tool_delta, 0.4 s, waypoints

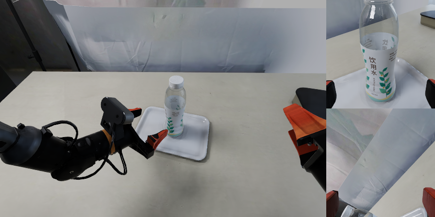R 261 247 199, -12 -3 99, 59 80 10, 100. L -35 342 284, 69 26 68, 70 1 -72, 99. Camera 476, 0 71 70, 100 0 0

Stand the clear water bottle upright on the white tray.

L497501500499499500501
